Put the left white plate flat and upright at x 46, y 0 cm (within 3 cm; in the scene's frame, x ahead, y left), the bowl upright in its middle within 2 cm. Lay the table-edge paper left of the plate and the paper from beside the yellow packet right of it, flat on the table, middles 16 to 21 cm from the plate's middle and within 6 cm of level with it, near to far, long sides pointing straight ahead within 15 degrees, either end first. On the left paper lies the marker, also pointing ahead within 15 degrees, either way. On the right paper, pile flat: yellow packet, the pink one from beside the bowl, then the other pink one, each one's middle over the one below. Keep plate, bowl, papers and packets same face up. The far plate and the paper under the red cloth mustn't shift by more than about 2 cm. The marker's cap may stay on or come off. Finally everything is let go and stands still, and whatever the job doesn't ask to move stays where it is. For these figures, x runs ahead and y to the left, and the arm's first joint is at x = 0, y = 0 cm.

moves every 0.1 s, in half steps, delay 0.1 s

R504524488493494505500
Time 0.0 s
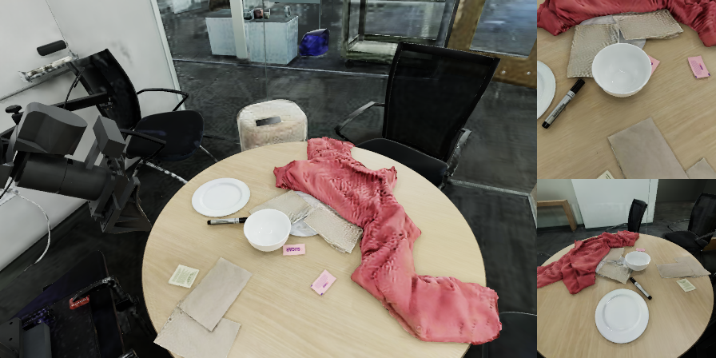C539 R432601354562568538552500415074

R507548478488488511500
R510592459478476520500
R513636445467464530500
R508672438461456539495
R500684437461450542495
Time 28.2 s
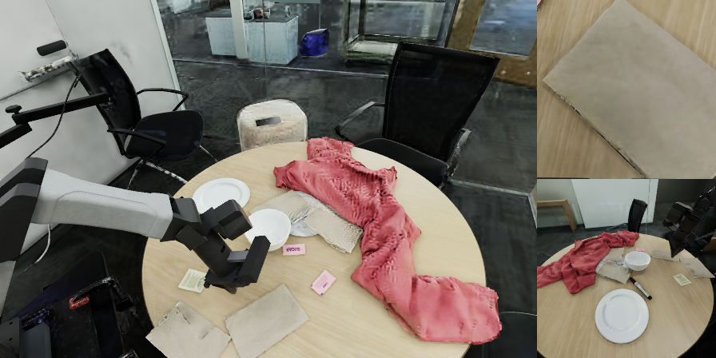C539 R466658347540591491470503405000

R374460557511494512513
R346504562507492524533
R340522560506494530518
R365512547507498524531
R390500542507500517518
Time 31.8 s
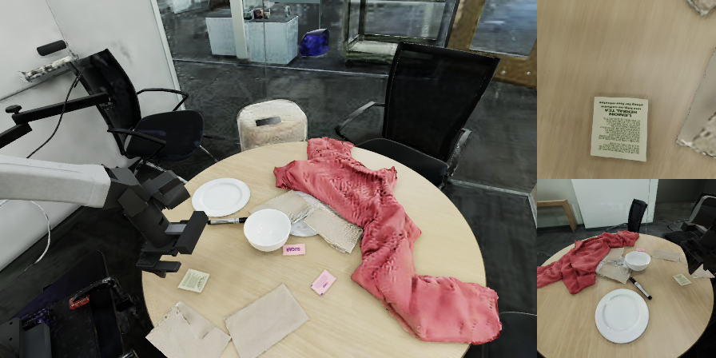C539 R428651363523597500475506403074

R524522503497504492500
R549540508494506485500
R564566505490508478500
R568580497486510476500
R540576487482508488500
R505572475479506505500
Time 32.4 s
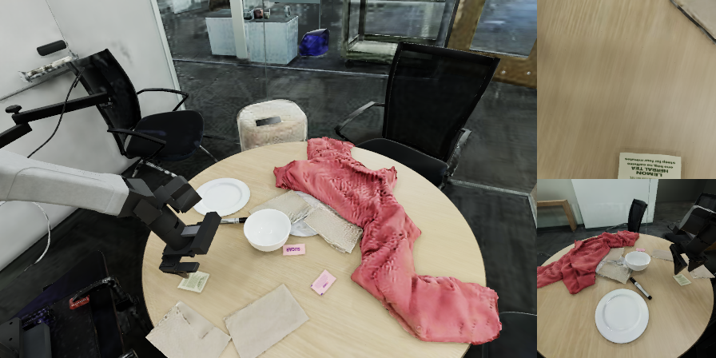C539 R441661366538592498474509404074

R491558477484504511500
R493542486488504508500
R496528491492502506500
R496526491493502505500
R494528492495502506500
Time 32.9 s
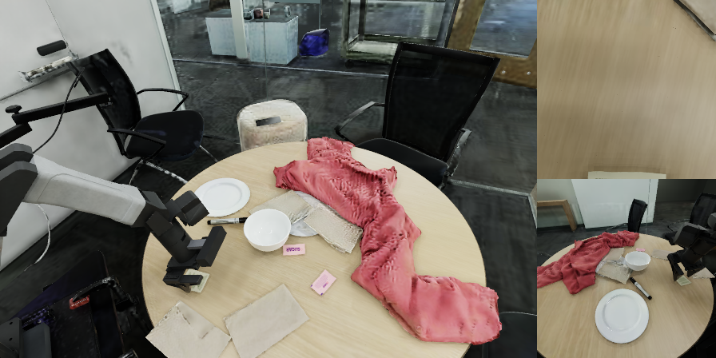C539 R439669363533594491473500404074

R493530490493502507500
R499514496495502503500
R503506498498502501500
R503506498
R503506498
R503506498
R502506499
R503506498
R503506498
R503506498
R503506498
R502506499
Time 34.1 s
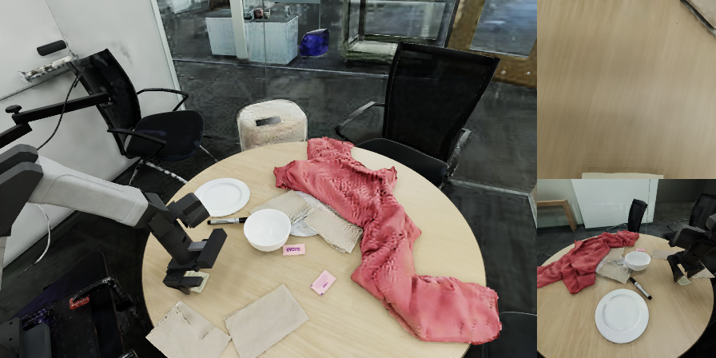C539 R438670363532594490473499404074

R502506499
R502506499
R502506499
R502506499
R501508497
R501508497
R501508497
R501508497
R501508497498502501460
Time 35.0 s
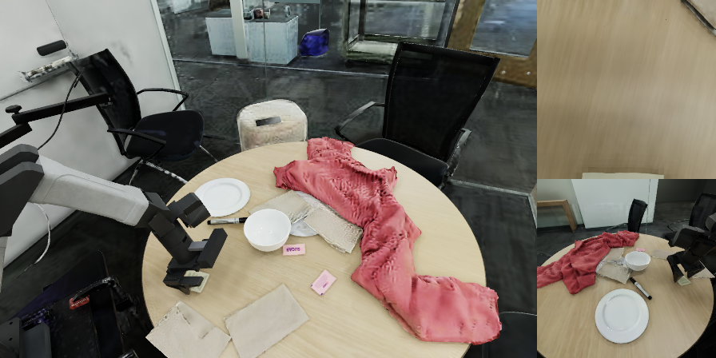C539 R438670363532594490473499404074

R501508497498502501460
R497508495498502501460
R495508493497502502460
R495508493497500502460
R495508493498500501460
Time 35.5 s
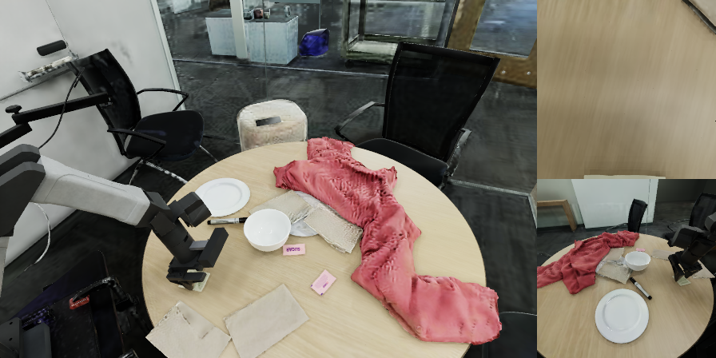C539 R439670364532594490472499404052

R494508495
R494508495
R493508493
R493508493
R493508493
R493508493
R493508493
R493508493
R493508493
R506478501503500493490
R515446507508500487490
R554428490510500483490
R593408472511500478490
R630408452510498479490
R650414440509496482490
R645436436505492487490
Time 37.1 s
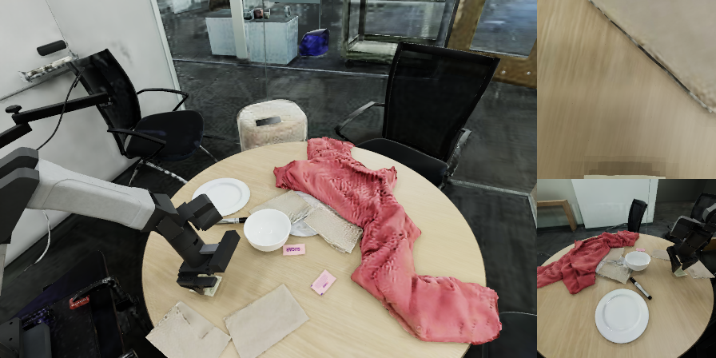C539 R456663355538592490468503405033

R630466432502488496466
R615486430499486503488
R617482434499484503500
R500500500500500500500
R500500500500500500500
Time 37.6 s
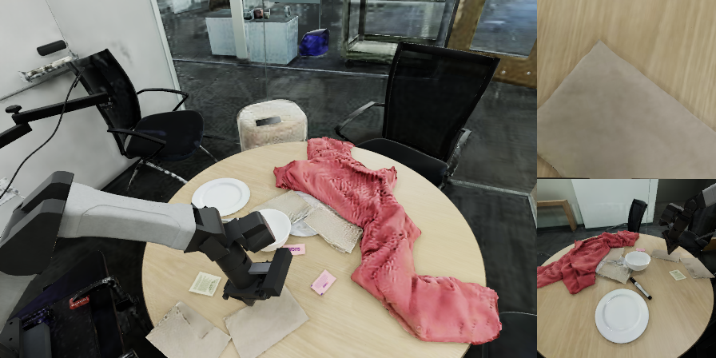C539 R479664338538591486467500406000

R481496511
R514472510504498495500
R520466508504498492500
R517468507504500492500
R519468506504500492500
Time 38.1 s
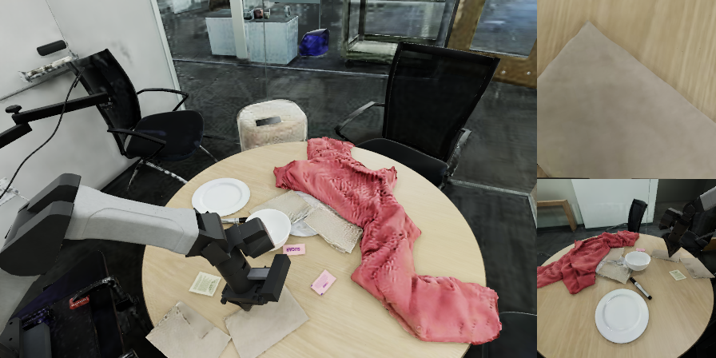C539 R474667340533593485468496405000

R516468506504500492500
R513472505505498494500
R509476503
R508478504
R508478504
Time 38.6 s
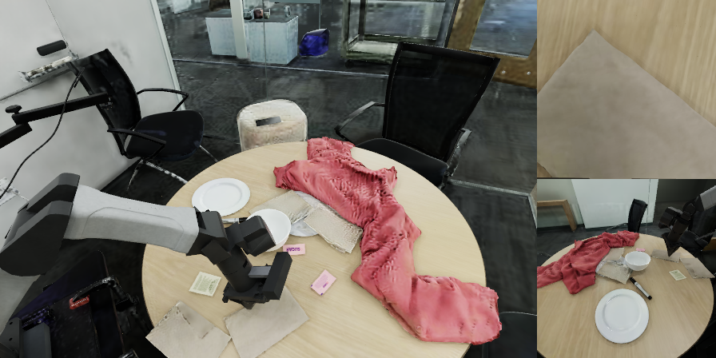C539 R475666340535593485468497405000

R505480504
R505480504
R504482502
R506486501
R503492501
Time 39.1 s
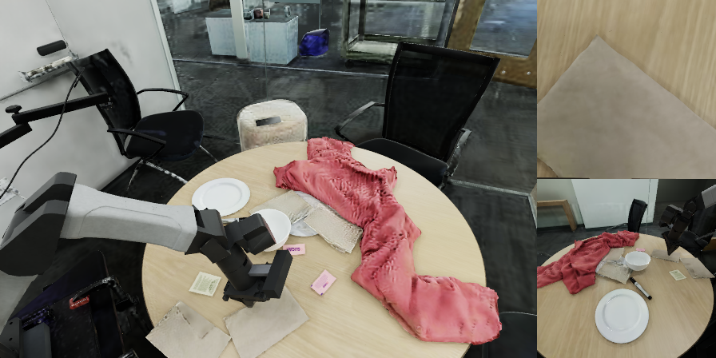C539 R476663341536592487468499405000

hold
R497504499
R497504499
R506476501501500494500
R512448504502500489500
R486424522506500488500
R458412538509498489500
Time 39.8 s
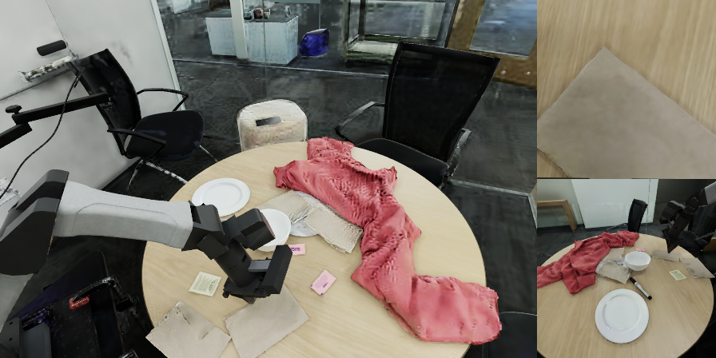C539 R477657341540591488468502405000

R407444552509496503514
R364492570509492520514
R338532578508490533533
R332548577508492536517
R353538565507496532530
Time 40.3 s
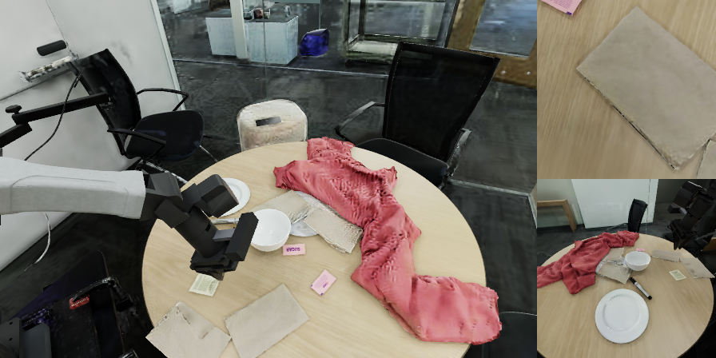C539 R456647352535594496474505403037

R377524554507498524518
R409518541507500517529
R426518527503502515516
R449522514501504512508
R462524504498504511500
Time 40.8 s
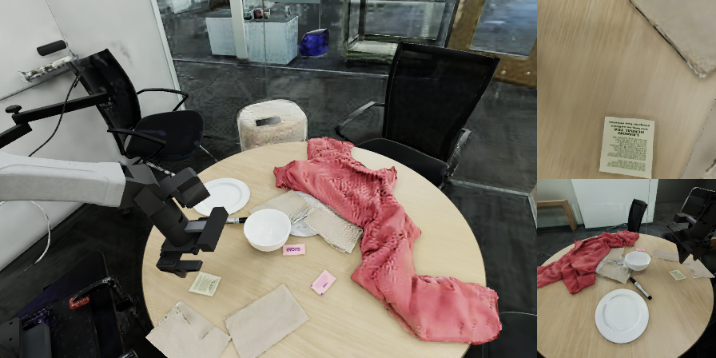C539 R440647361527596501477507403074

R471522500498502508500
R474522498497502507500
R474522498497502507500
R477520499497502507500
R483516500497500507500
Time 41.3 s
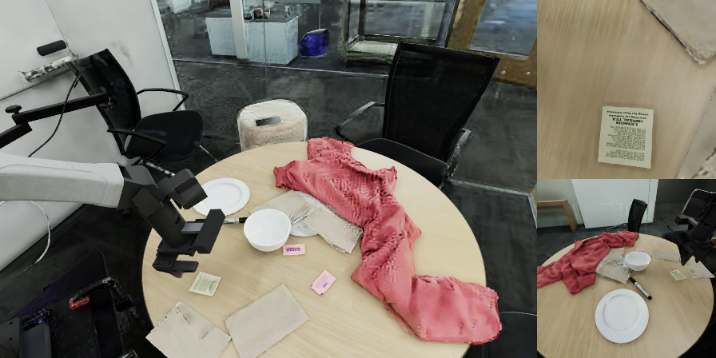C539 R438649360525597500475507403074

R489510502
R493510500
R494510499
R496508498
R496508498
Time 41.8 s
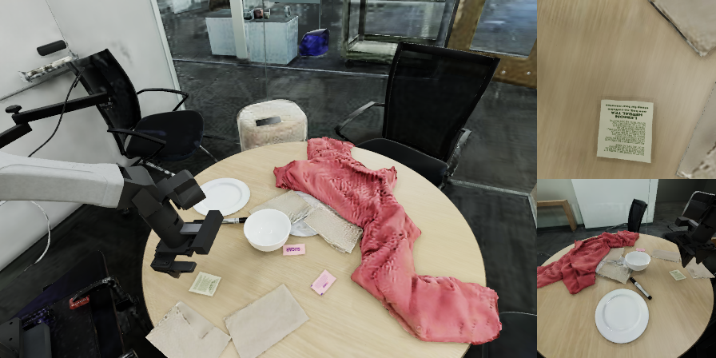C539 R437649361524597500475507403074

R496508498
R499508498
R499508498
R499506498
R499506498
R499506498
R500506500
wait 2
